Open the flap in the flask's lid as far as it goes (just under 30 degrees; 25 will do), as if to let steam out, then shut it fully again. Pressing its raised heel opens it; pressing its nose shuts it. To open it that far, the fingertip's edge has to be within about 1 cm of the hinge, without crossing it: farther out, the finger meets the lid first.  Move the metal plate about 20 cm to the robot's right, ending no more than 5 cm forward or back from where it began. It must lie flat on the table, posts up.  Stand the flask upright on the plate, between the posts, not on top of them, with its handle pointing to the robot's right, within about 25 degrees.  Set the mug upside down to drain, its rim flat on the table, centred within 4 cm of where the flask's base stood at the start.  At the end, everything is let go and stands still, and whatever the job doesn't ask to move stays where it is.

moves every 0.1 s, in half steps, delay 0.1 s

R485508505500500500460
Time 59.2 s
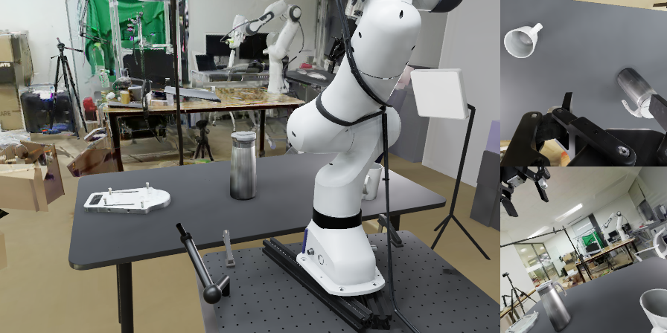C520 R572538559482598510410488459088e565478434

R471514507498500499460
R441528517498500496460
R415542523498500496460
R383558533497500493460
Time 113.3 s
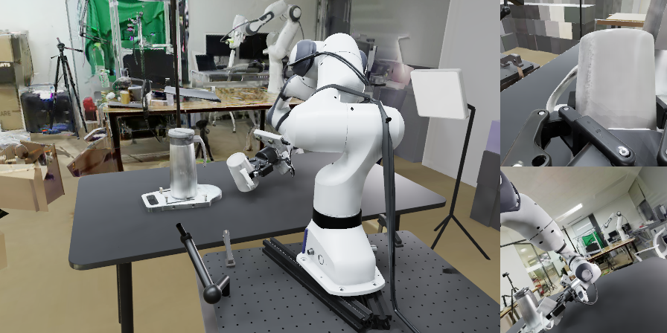C520 R492626571430522432430502572079e557525538

R501478520493504514490
R501478520494506513490
R501478520494506513490
R503478521494506513490
R503478521494506513490
R503478521494506513490
R503478521494506513490
R501478520494506513490
R503484517495504511490
R504492512496502509490
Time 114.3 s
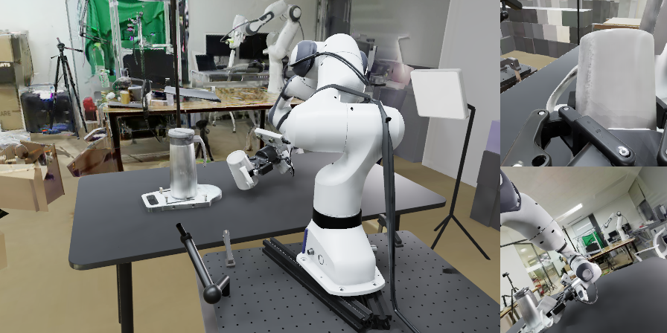C520 R491624573428519433432501573079e557525538

R503496507496500507490
R499496504497500505490
R501494503
R501494503
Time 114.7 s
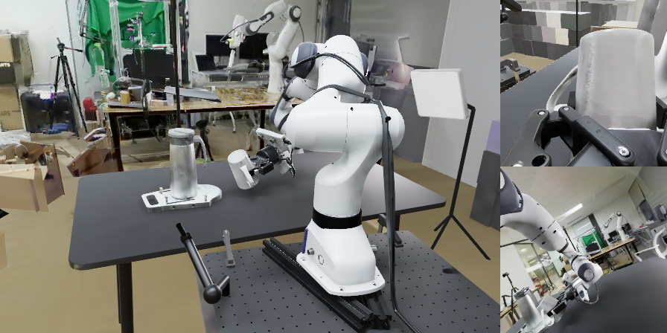C520 R492624574428518433432500573079e558526539

R501494503
R501494503
R501494503
R499494502
R501496503
hold
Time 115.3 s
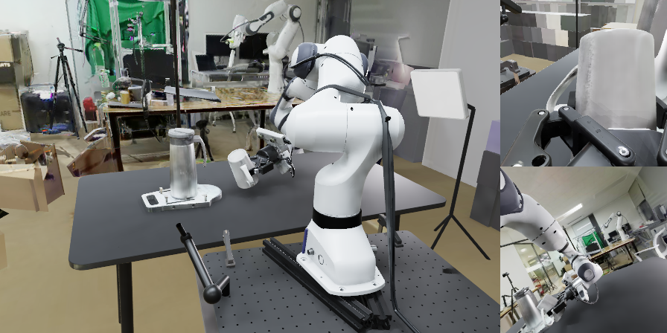C520 R492623574428517433432500573079e558527539

hold
hold
R500516500
R500532500
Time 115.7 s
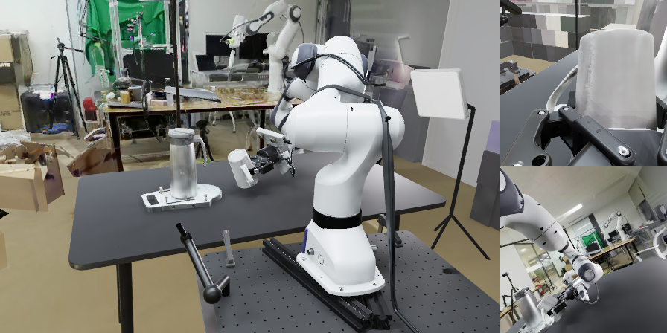C520 R492623574428517433432500573079e558528539

R498544499
R498552499
R497552501
R497548501
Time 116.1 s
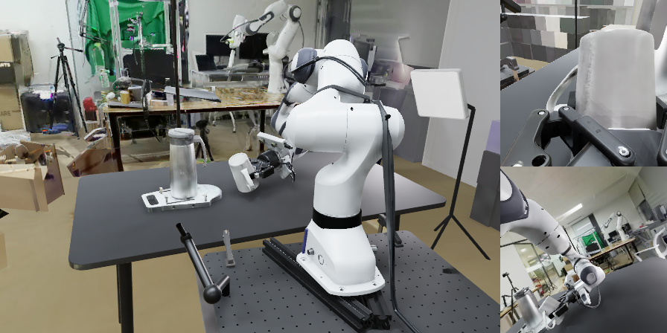C520 R492629574427515433432500574079e558531540

R496534502
R496522502
R496514502
R496510502
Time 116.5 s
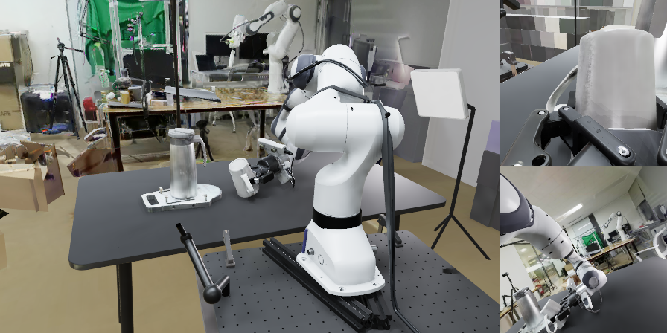C520 R492632574427514433433500574079e558535541

R497508501502498497514
R498508499
R499508497
R499510497502498497494
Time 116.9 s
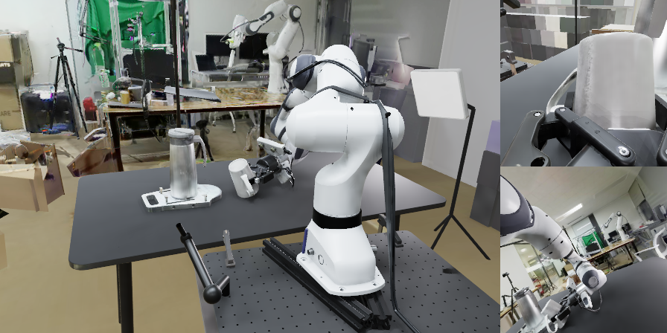C520 R492631574427515433432500573088e558535541

R499512497502500497491
R501512496502500497493
R499512494
R499512494
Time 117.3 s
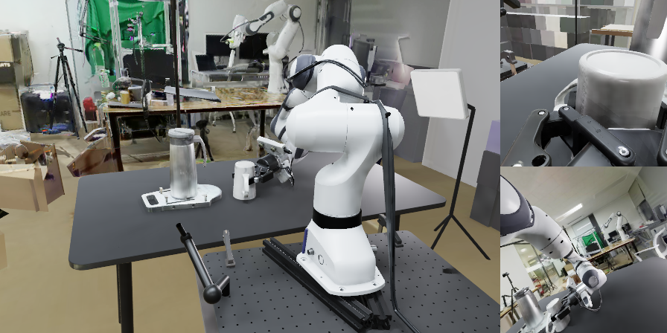C520 R492631575427515433432499573079e558535541

R499512494
R499512494
R499512494
R501512496
R501512496
R508514503503500495500
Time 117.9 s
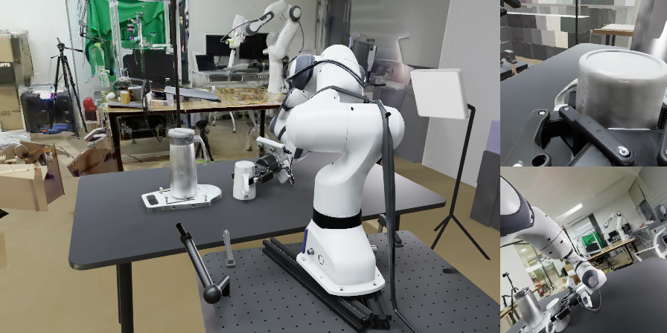C520 R492632574428515433432500573079e557535541

R515516510505500492500
R515516510506500494500
R517518514507500493500
R516518515508500491500
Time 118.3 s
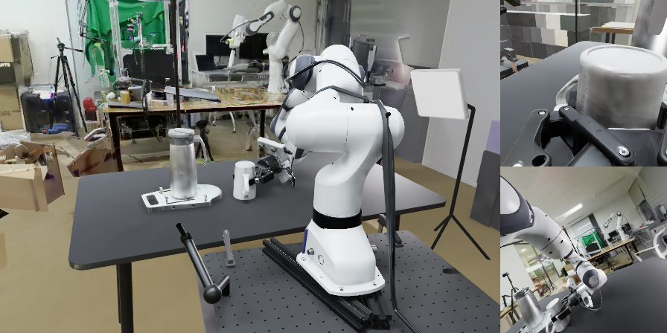C520 R493633575427516433432500574079e557535541

R518520516509500489500
R516516513508498491500
R514516512508496491500
R516518513508496491500
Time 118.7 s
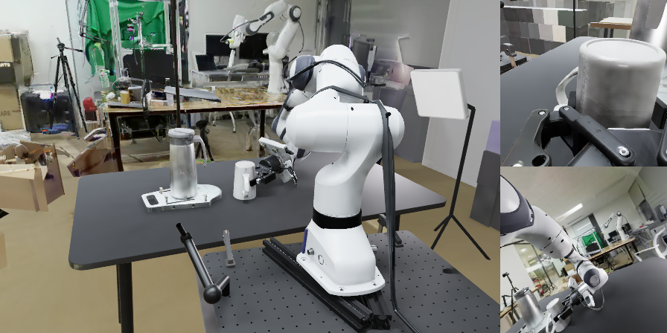C520 R494634577427519434433500574079e557535541

R517522514509496489500
R517520511508496491500
R515520510508496491500
R513520506507498493500
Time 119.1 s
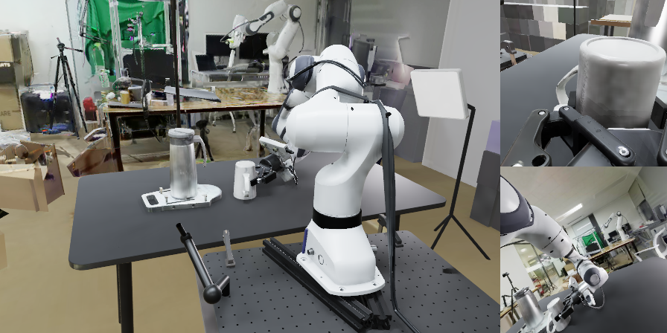C520 R495634578427520434433500574079e557535541

R513520506505498492500
R514520504505498492500
R514520504505498492500
R514520504505498492500
R514520504505498492500
R513520506505498492500
R512518503505498492500
R509518504504498493500
R508518503504498493500
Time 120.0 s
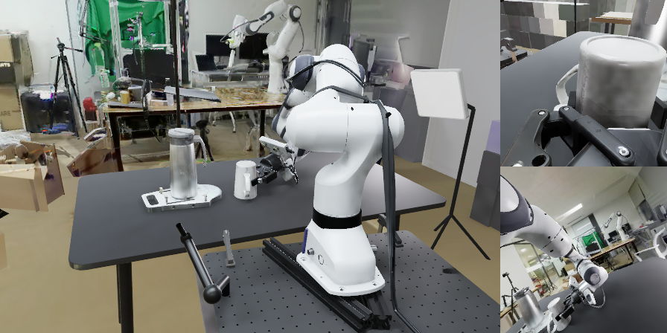C520 R496634578428522434432499574079e557535541

R506518502503498495500
R506518502503498495500
R506518502503498495500
R506516502503498495500
R506516502503498495500
R506516502
R506516502
R506516502
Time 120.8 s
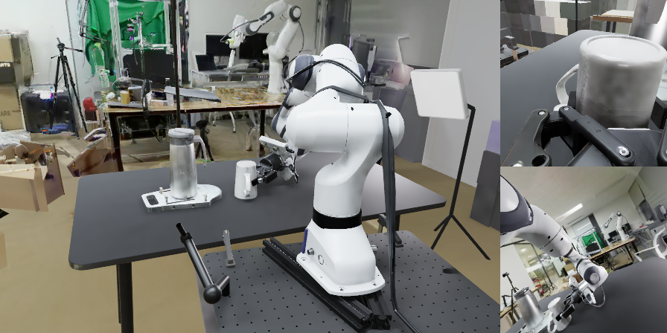C520 R496634578429523434432499573079e557535541

R504516501
R504516501
R504516501502500497509
R504516501502500497509
R503512499501500498507
R496498495
R493492493
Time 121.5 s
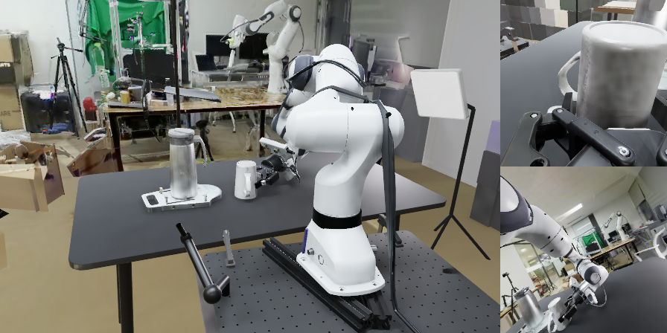C520 R498638579430527434432500573088e557535541

R492490495
R490490493497500505500
R492490495497500505500
R492490495497500505500
R491488492497500505500
R499484502497500505500
R508482510497500505500
R524474525497500505500
R536466536496500507500
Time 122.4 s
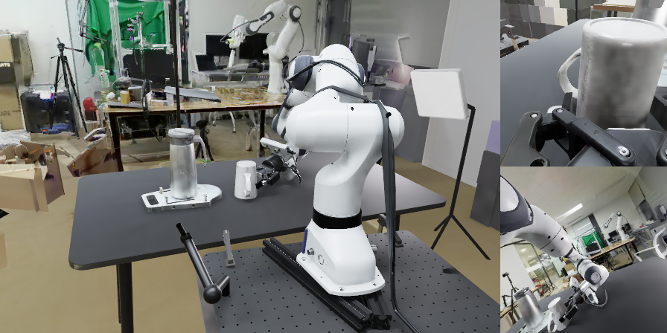C520 R499638581430529435432500574088e557535541

R545456544493498507500
R553450547492498509500
R554436549489500510500
R554426549489500510500
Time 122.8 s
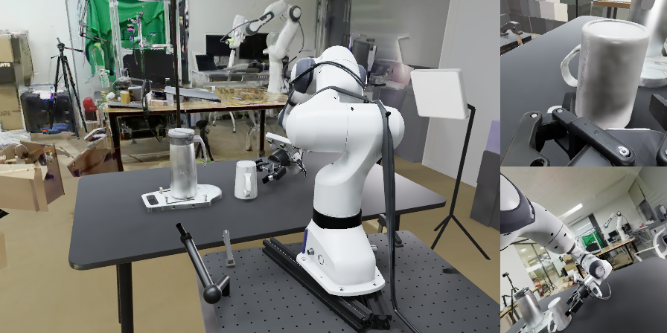C520 R506634588430530435432499573088e559537541

R548422543489500510500
R542422537490498508500
R533434526490498508500
R525444516490498508500
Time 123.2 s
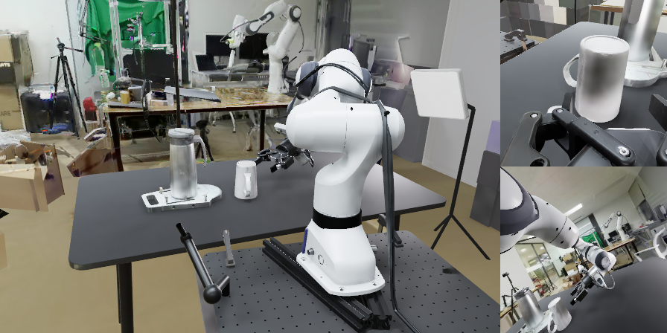C520 R513625595429530436433499574088e563539542

R514460507488498507500
R508472498488498507500
R504478493490498508500
R503480492490498508500
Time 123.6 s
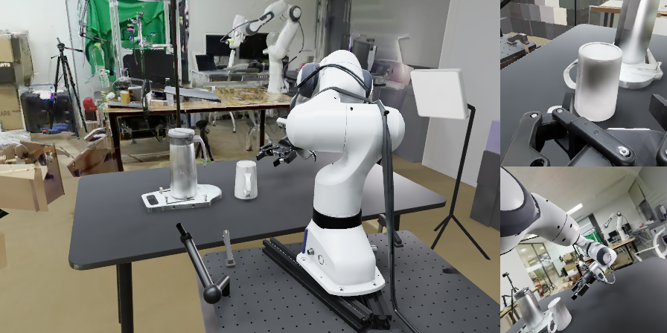C520 R515623597429530436432499574088e563540542

R504480491490498508500
R503478492490498508500
R503476492490498508500
R503476492490498508500
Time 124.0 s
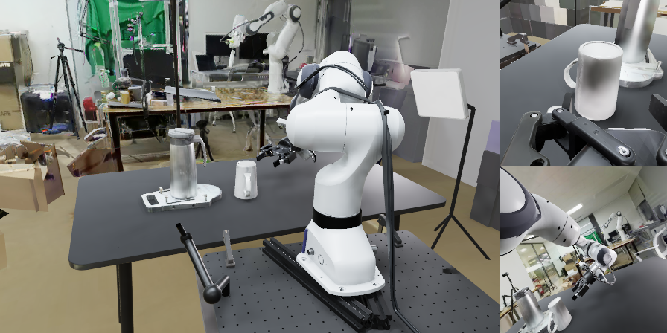C520 R515623597429530436432499574088e563541542

R503476492490498508500
R502476489490498508500
R502476489490498508500
R502476489490498508500
R502476489490498508500
R502476489490498508500
R502476489490498508500
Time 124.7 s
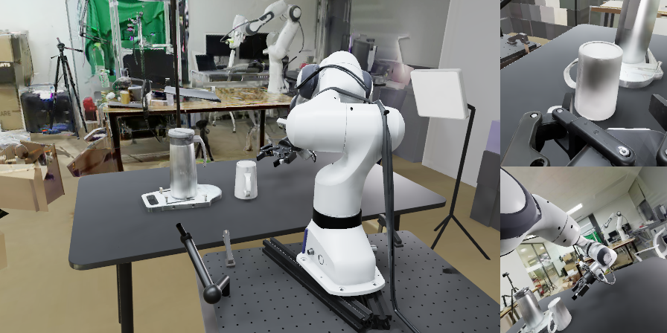C520 R515622596430529435432499573088e564541542

R502480494491500506500
R501486498494502506500
R501492503
R499494502
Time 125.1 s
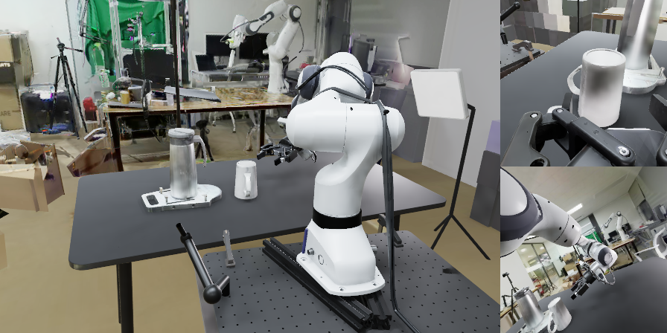C520 R516621596430526434432500573088e564542542

R496494502
R494494501
R496494502
R496494502
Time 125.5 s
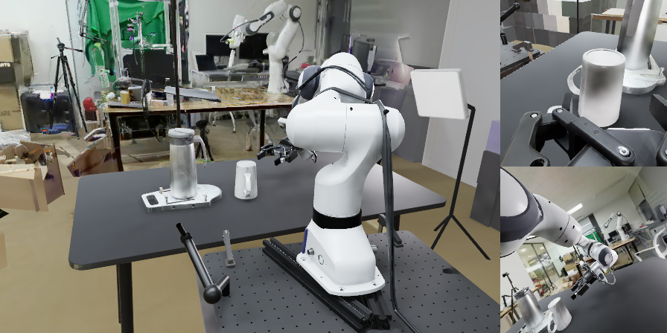C520 R516621596430526434432500573088e564542542

done
